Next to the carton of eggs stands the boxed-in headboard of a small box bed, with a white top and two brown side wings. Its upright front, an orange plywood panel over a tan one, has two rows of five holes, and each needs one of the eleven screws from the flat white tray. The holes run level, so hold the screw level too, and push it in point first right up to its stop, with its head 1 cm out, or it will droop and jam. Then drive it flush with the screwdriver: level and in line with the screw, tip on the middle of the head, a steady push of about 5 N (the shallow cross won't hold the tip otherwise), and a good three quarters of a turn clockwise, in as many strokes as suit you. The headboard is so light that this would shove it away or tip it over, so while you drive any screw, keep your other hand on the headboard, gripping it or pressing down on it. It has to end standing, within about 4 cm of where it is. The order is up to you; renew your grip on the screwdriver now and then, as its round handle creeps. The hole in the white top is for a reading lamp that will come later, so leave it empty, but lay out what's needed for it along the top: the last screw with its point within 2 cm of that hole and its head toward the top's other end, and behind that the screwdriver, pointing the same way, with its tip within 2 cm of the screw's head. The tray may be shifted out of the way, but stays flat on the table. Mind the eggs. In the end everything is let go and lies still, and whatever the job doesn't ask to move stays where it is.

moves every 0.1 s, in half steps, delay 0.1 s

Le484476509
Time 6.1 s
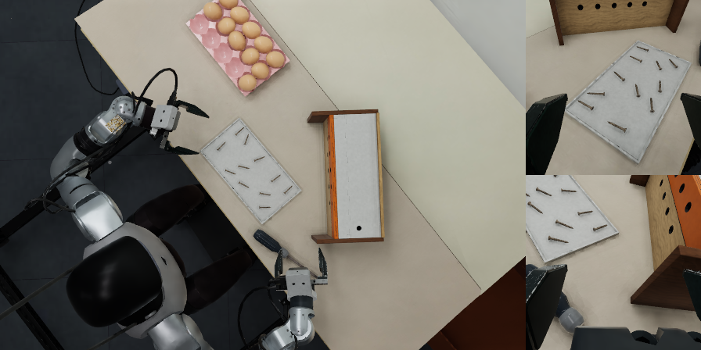C588 R516778218501549587599485507082e479761152 L461775283591533474474494404082e388766264

Le473450518
L501496498e468432524
L506492499497500493500e477428526
L506490499497500493500e489444519
L504490501497498493500
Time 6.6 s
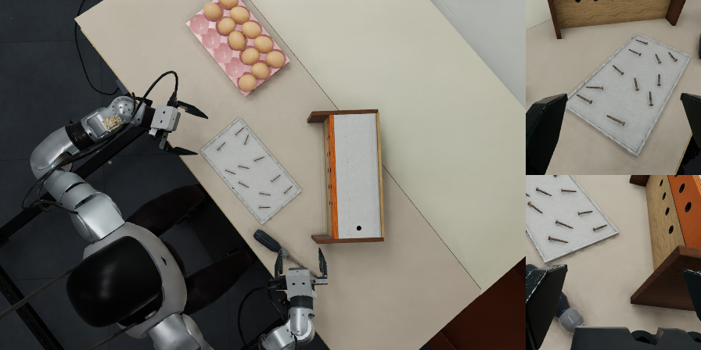C588 R516778218501549587599485507082e479761152 L461776283590535473474494404082e383756268

L501496503
hold
hold
hold
hold
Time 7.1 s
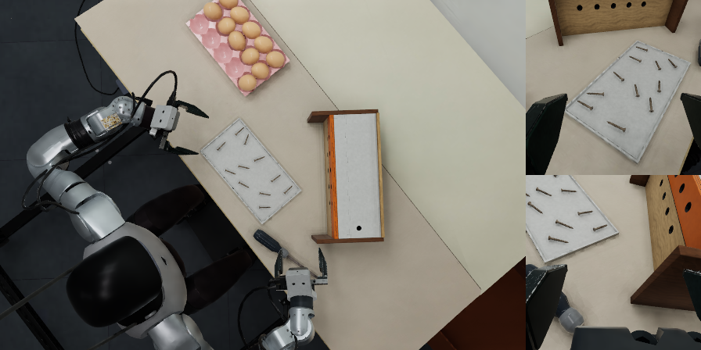C588 R516778218501549587599485507082e479761152 L461774283591532474474494404082e383753269

hold
hold
hold
hold
L515514479501496506460
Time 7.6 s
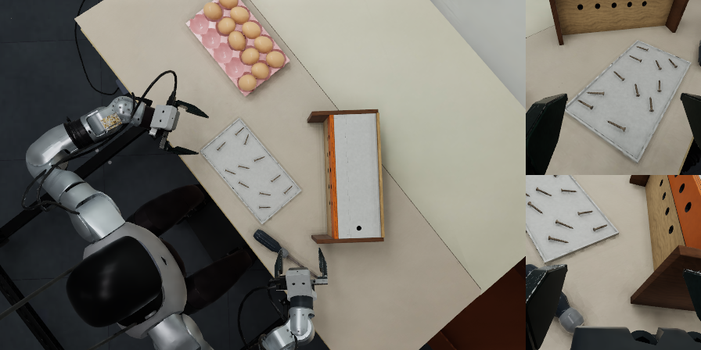C588 R516778218501549587599485507082e479761152 L461775283591533474475494404082e383753269

L532526457502492511460
L528524456502496511460
L527526453502496511476
L533532450504492512488
L537532440504492512500
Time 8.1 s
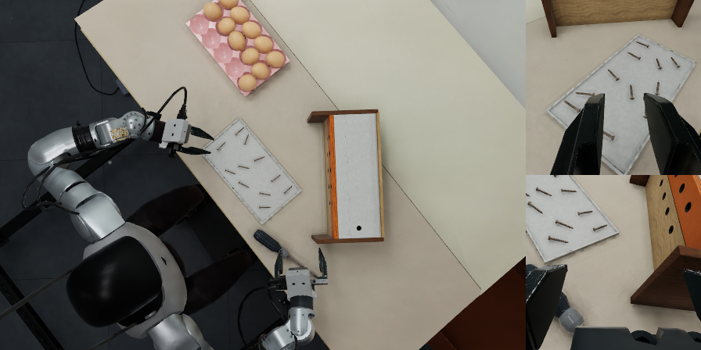C588 R516778218501549587599485507082e479761152 L467779276590538479480494402027e384754270

L534536436503492514500
L534542433503492517500
L532540437501492516500
L531544434503492517500
L533546431503492517500
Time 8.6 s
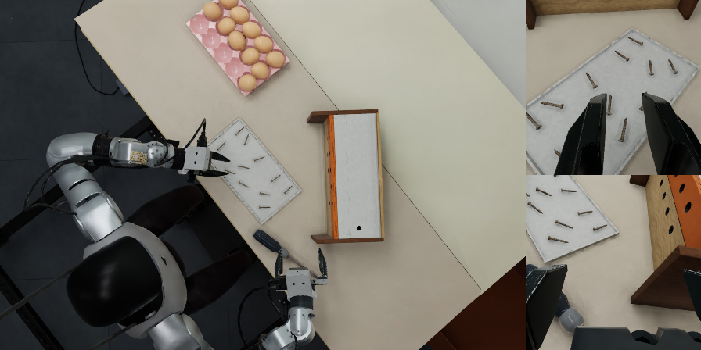C588 R516778218501549587599485507082e479761152 L476785264588546488489496401025e392761271

L531542434503494517500
L527544433505494518500
L525540439503494517500
L524534441504496515500
L517528458504498512500
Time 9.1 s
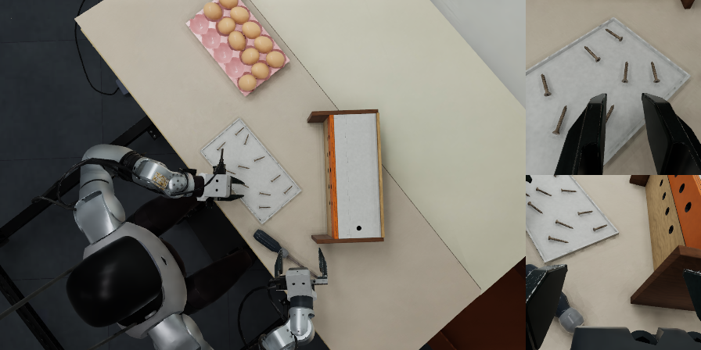C588 R516778218501549587599485507082e479761152 L484792252584554496497497400025e406773268

L513522463503500509500
L513516470503500507500
L513510470
L511508474503500502500
L512504476
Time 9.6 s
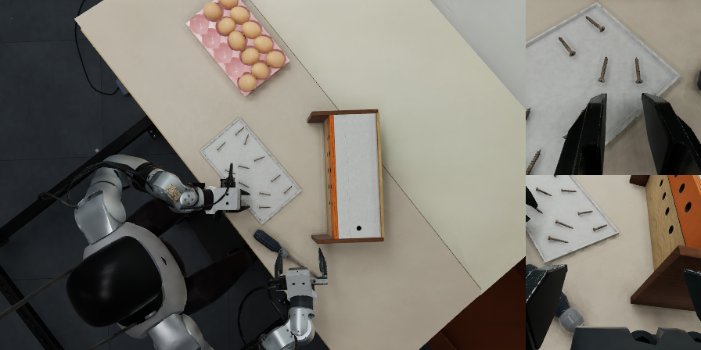C588 R516778218501549587599485507082e479761152 L487797246580560498500498400025e413778264

L512502479503502502500e523504494
L512502479
L510504475501502503500
L509500477
L508496481
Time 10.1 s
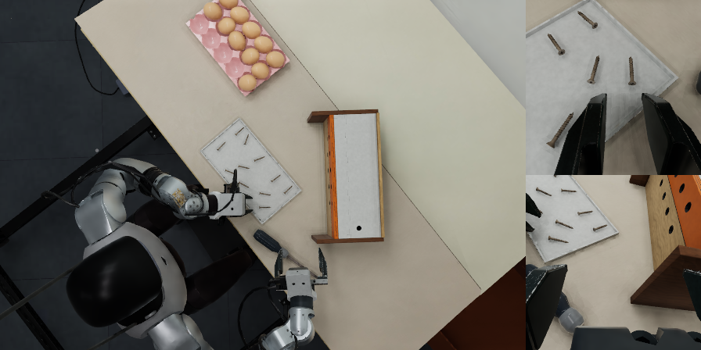C588 R516778218501549587599485507082e479761152 L489799244578562501502499400025e417779262

L505496486
L505494486
L504492488
L504492488501504496500
L504492488501504496500
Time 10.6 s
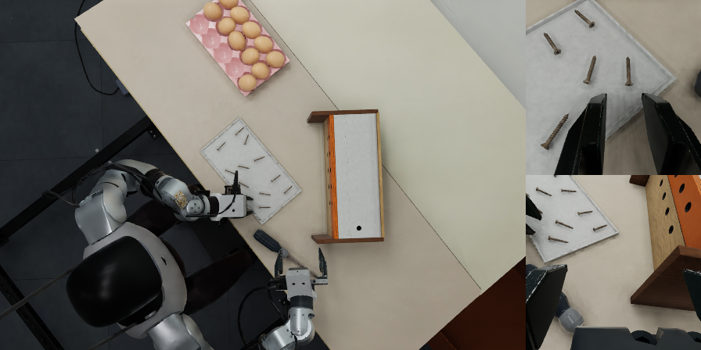C588 R516778218501549587599485507082e479761152 L489799243578563501502500400025e417779261

L504492491
L503494495
L502496497
hold
hold
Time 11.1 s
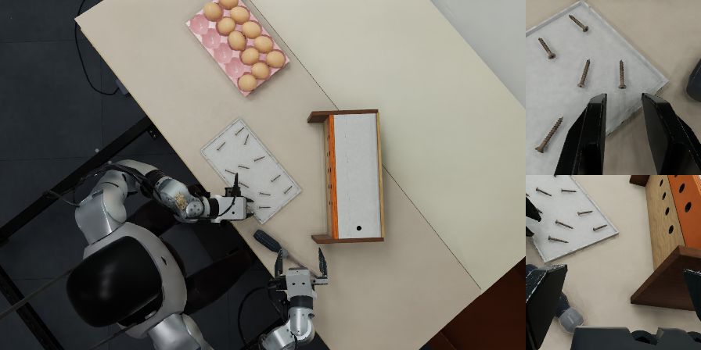C588 R516778218501549587599485507082e479761152 L489798242579562500501500400025e418779261

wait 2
L509506501500500500492
L516510501500500500492
L518512503502500501495
L515514503
L513514502
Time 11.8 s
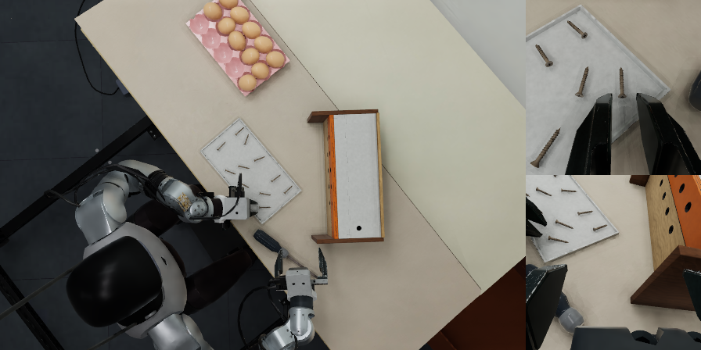C588 R516778218501549587599485507082e479761152 L492799242579561500500500400017e419779261

L512514504
L510512502499498502500
L508512503
L503512502
L501508503
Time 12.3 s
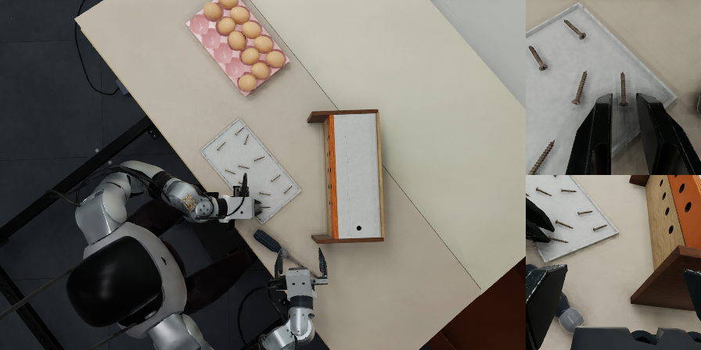C588 R516778218501549587599485507082e479761152 L494801242579562501501500400017e421780260

L501506503
L498506503
L498504503
L498504503
L498504503
L499504502
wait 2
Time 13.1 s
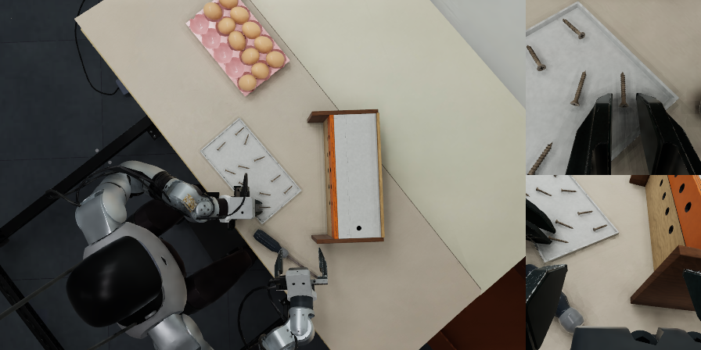C588 R516778218501549587599485507082e479761152 L494802242579561501501500400017e421780260

hold
hold
L500500500500500500484
L500500500500500500484
hold
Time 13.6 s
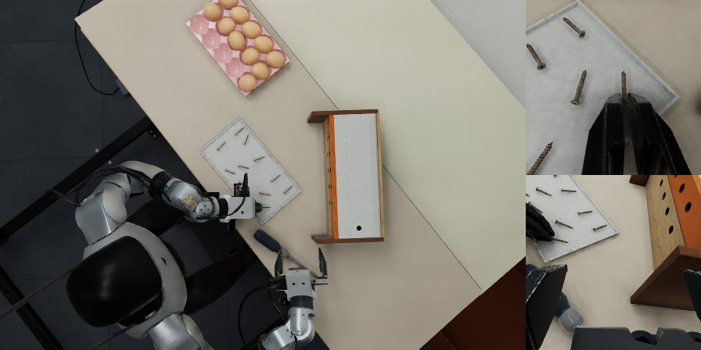C588 R516778218501549587599485507082e479761152 L494802242579562501501500400005e421779260

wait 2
L513480502
L526462501499500497496
L549458503501500496496
L564470506501498496496
L568480508499496497496
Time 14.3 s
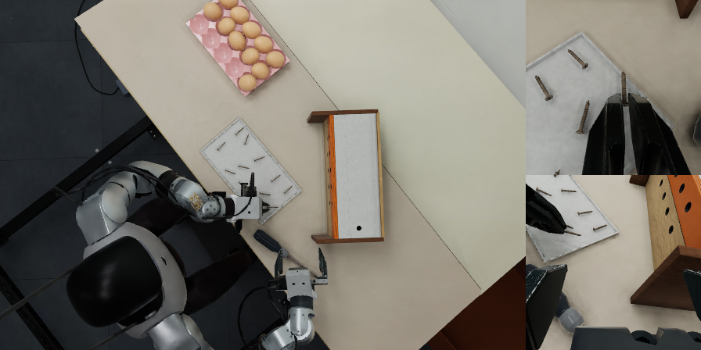C588 R516778218501549587599485507082e479761152 L500796242580559501501500400005e427778260

L569482509499496497496
L568480508499498494496
L562482509499498494496
L548486509
L540486506501498496496
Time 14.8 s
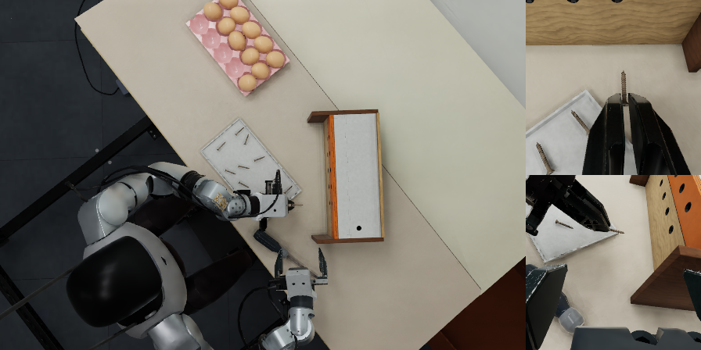C588 R516778218501549587599485507082e479761152 L514793244582558502502500400005e439774259

L534486504
L532484503
L526486501
L523486502501500496496
L522486500
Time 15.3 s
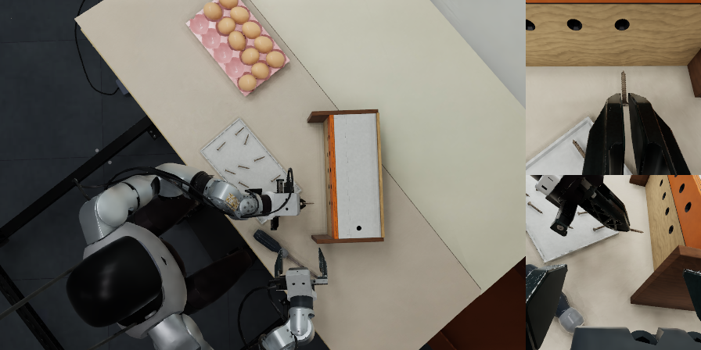C588 R516778218501549587599485507082e479761152 L520792245582557503503500400005e444771258

L523484499
L523486499
L517486500
L512488501
L508488498
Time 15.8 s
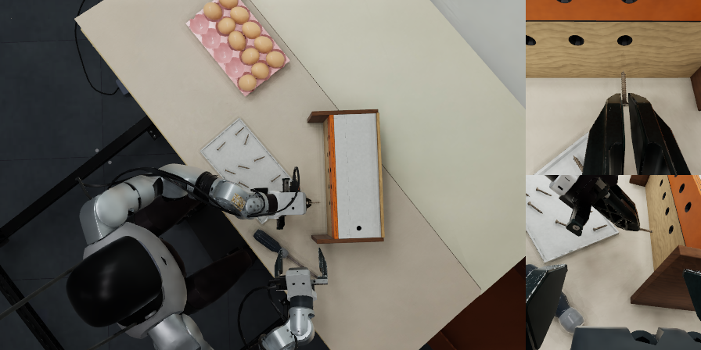C588 R516778218501549587599485507082e479761152 L523791245582557503504500400005e446769258

L507488497
L507486497
L507486497
L506490499
L504494498
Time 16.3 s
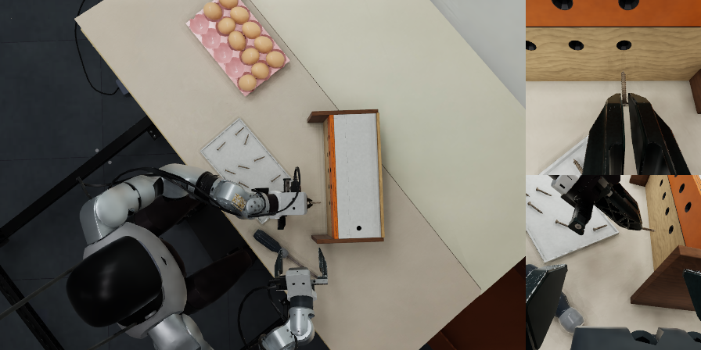C588 R516778218501549587599485507082e479761152 L524790245583556503503500400005e446769258

L501496498
hold
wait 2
L509498501501498496496
L516496501500498493496
L524496504500498493496
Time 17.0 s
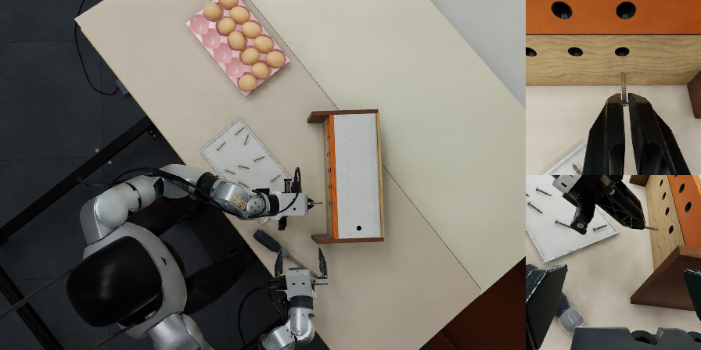C588 R516778218501549587599485507082e479761152 L525789245584554503504500400005e447769257

L525498503
L525500503
L520504502
L515504503
L515504503
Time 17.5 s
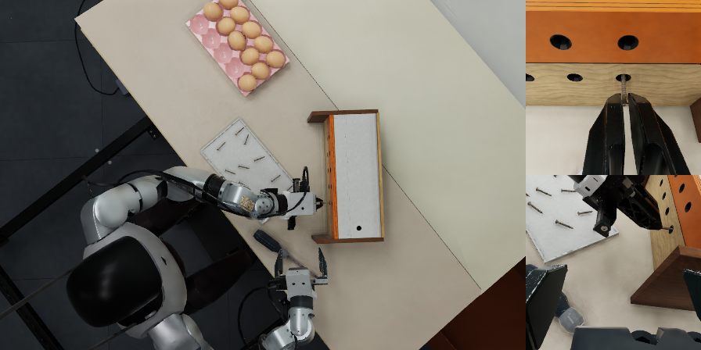C588 R516778218501549587599485507082e479761152 L530788245585552503504500400005e450766256

L516502501
L513502502
L510504502
L509504501
L506502502
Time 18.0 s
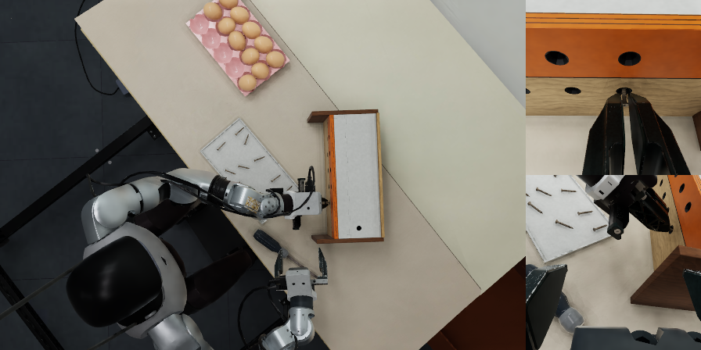C588 R516778218501549587599485507082e479761152 L533788245585552503504500400005e452765255

L503502502
L501504503
hold
hold
hold
hold
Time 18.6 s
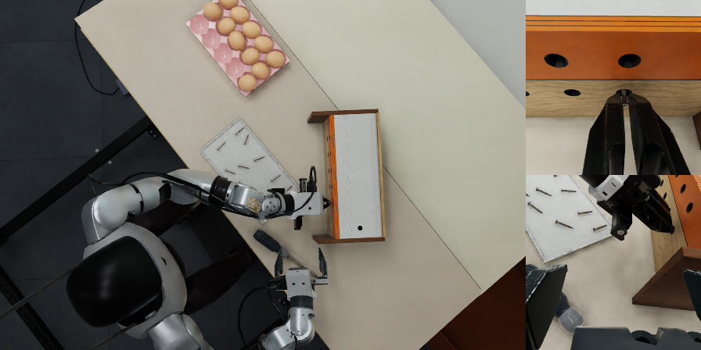C588 R516778218501549587599485507082e479761152 L534788245585552503504500400005e453764255

hold
hold
hold
L499502502500500500520
L499502502500500500520
L494500501500500500514
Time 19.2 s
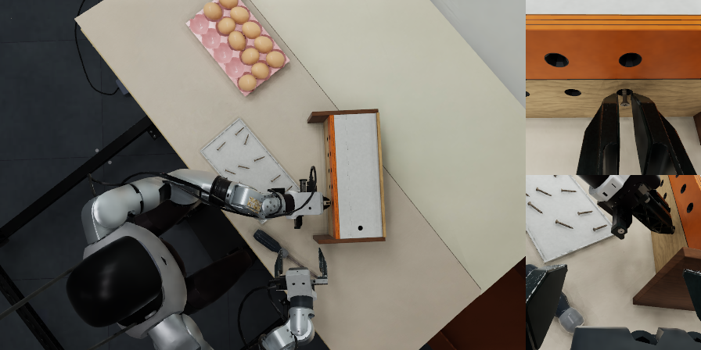C588 R516778218501549587599485507082e479761152 L534789245585552503504500400016e452764255

L490498500
L479496495
L470494494
L455500498497490501500
L446508501498480503500
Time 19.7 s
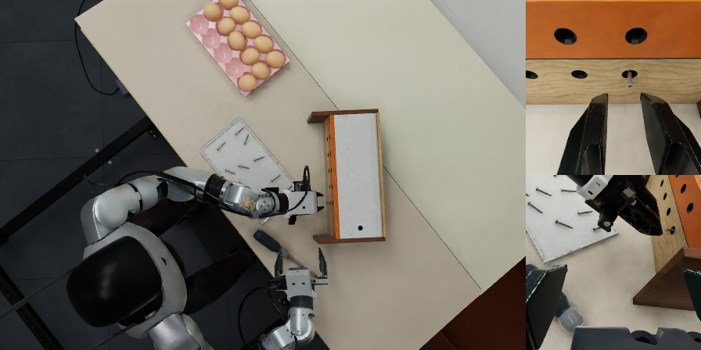C588 R516778218501549587599485507082e479761152 L530790246585553505506501400023e449767256

L438514508495470507500
L438514513495466507500
L461504504496478502500
L466502503496482502500
L465508505498482503500
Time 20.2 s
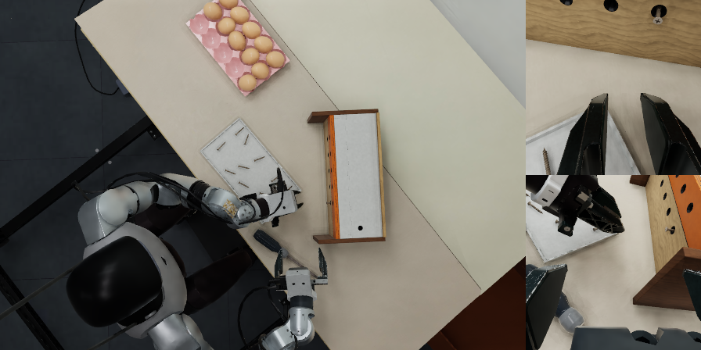C588 R516778218501549587599485507082e479761152 L518794248580557522526501403023e441775253

L460514502497480505500
L474504499497486501500
L480502498497490501500
L481504499496490502500
L480506498496490502500
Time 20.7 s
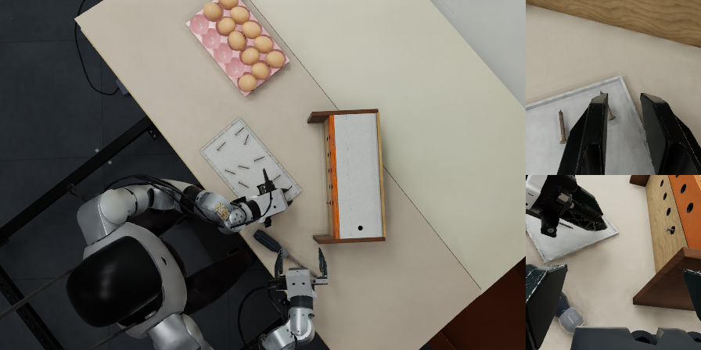C588 R516778218501549587599485507082e479761152 L511796250575559531537501407023e438778250

L482506497497492501500
L482504497497494501500
L485502497497494501500
L485504497497492501500
L489504495
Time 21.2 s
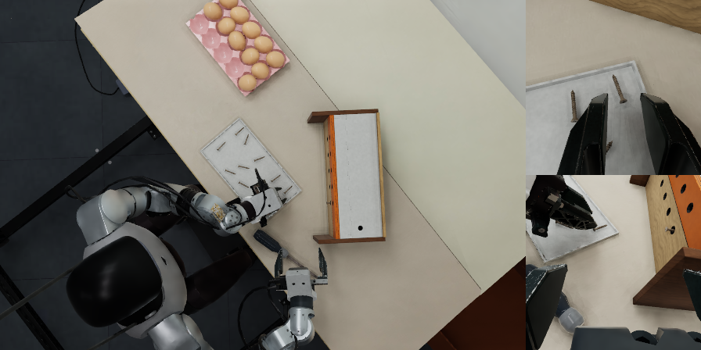C588 R516778218501549587599485507082e479761152 L507797250571561535544501410023e436780248

L495500494
L497498493
L498498492
L498498492
L499500494
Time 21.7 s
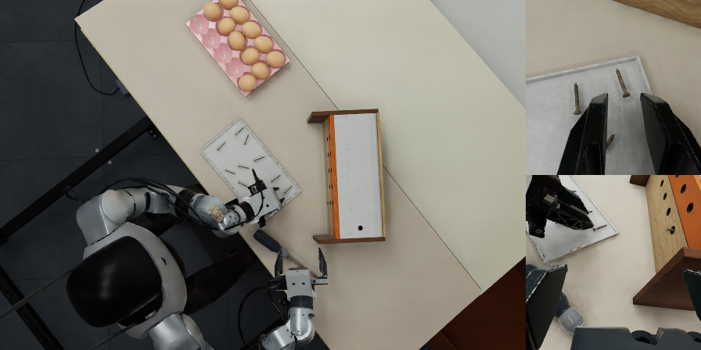C588 R516778218501549587599485507082e479761152 L506798250570561536545501411023e435780247

L499500494
hold
hold
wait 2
L505508503500494500493
L511514505500490500493
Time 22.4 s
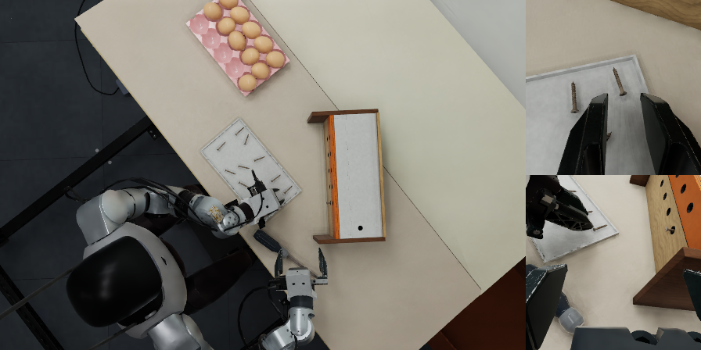C588 R516778218501549587599485507082e479761152 L506797250571561536545500411022e435780247

L513518509501488503500
L512514511502488501500
L510512510502490501500
L510512510503490499500
L509508508503494499500
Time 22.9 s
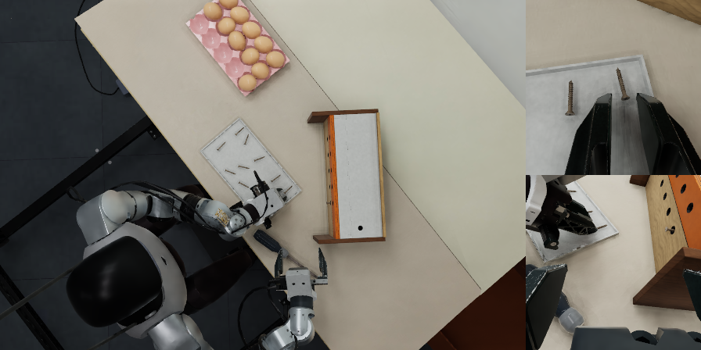C588 R516778218501549587599485507082e479761152 L508801251567562542553501415018e437780245

L507506505
L503506502
L503504502
hold
hold
